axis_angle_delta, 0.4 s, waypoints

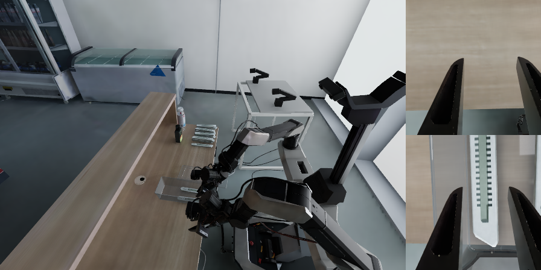R 500 15 67, 60 9 -80, -6 -98 -16, 27. L 500 204 136, 71 -5 -70, -6 -100 0, 33. Camera 422 538 864, 8 -78 -62, -99 -11 0

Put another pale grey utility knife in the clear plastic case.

right position: 0.5 -4.9 4.1; rotation: -0.21 -0.96 -0.17 1.4; gripper: 2.6
left position: 0.0 0.0 0.0; gripper: 3.4
